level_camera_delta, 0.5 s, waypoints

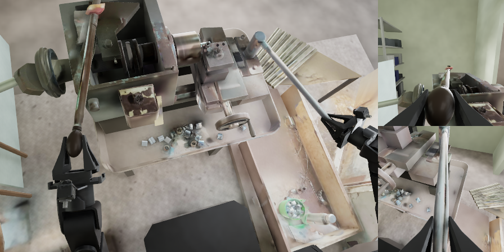R 548 749 289, -51 50 70, 81 1 59, 20. L -168 570 142, -13 -27 95, 99 1 14, 34. Camera 1797, 12 94 31, 99 -13 0

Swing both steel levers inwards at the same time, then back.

R531501523500492499495 L456503501499502499495
